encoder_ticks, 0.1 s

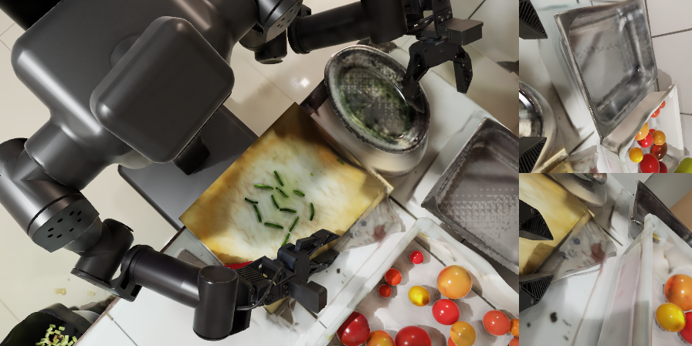R joints -12 -14 20 -113 -40 68 13, 417 60 32, 31 77 -56, 61 -61 -50, 40. L joints 3 8 47 -129 -31 47 -91, 376 449 132, 76 -30 -58, -36 -93 0, 103. Camera 284 -56 1014, -12 12 -99, 72 69 0
1917,1889,2280,765,1589,2822,2192,40,2087,2134,2588,585,1693,2579,1018,103

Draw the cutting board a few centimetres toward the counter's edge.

1951,1864,2287,727,1559,2817,2166,40,2087,2134,2588,585,1693,2579,1018,103
